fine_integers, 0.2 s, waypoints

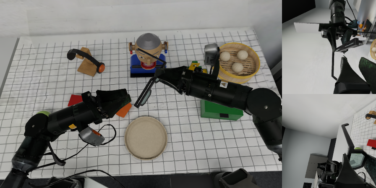R 252 -47 451, 44 88 -16, 22 -27 -94, 31. L 205 51 428, 28 -94 17, 3 -17 -98, 26. Camera 4 3 857, 44 1 -90, -3 -100 -3
25222,-4683,45127,-17588,1245,-5737,3129,20540,5053,42834,-2861,18760,-22397,2557

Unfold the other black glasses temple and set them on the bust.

25649,-3897,43527,-17066,2213,-3463,2016,20668,5004,42937,-2877,18831,-22409,2562
